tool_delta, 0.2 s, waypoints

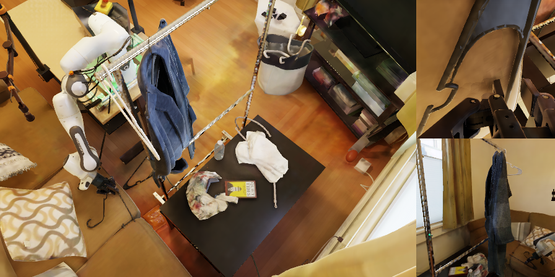R -546 1813 573, 61 75 -26, 74 -42 53, 27. Camera 1827, 0 89 46, 100 0 0

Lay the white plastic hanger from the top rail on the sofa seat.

R497502488500500500499
